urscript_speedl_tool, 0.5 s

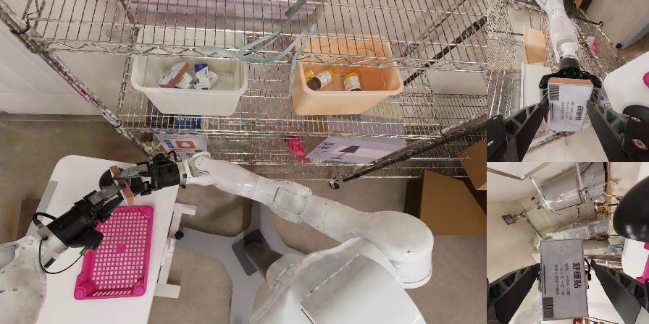R -295 643 118, -90 -34 -28, -26 92 -30, 86. L -297 632 94, 59 40 70, -26 92 -31, 62. Camera 876, 8 95 29, 100 -8 0

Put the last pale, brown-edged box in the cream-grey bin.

speedl(in_tool([0.001, 0.000, 0.017, 0.01, 0.00, 0.00]), a=5) # right
rq_move(139) # right
speedl(in_tool([0.000, -0.001, 0.000, 0.00, 0.00, 0.00]), a=5) # left
rq_move(193) # left
